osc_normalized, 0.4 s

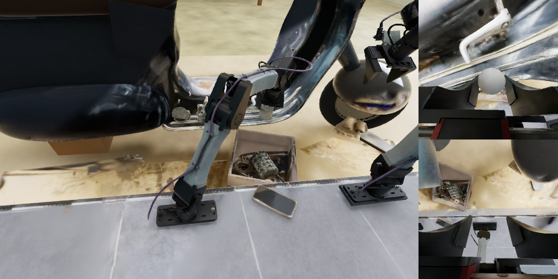R 275 -382 238, 45 0 -89, -1 -100 0, 87. L 391 -44 63, 63 -20 -75, -29 -96 2, 59. Camera -323 303 593, 71 -9 -70, -12 -99 0

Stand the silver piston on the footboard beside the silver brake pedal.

[0.000, 0.000, 0.000, 0.000, 0.000, 0.000, -1.00, 0.003, -0.001, 0.000, 0.005, 0.003, 0.003, 0.57]
